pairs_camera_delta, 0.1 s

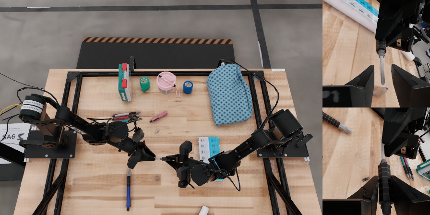R 31 207 957, -85 -16 50, 1 -96 -29, 13. L -36 198 955, 87 46 20, -2 42 -91, 17. Camera 1044, -1 -43 -90

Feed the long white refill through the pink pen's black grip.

R: position x=+0 y=+0 z=+0 rotation rx=+0.0 ry=+0.1 rz=-0.1 grip=-13 | L: position x=-7 y=-7 z=-4 rotation rx=+0.0 ry=+0.0 rz=-0.1 grip=+1
